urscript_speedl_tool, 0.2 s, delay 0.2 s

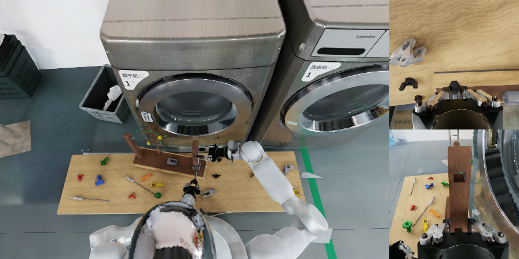R -14 1112 452, -86 48 17, 19 -1 98, 30. L -25 1315 362, 15 71 69, -98 1 20, 17. Camera 1491, -2 88 47, 100 2 0

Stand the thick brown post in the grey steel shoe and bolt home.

speedl(in_tool([-0.014, -0.001, 0.006, 0.00, 0.00, 0.00]), a=5) # right
rq_move(255) # right
speedl(in_tool([0.000, 0.000, 0.000, 0.00, 0.00, 0.00]), a=5) # left
rq_move(255) # left
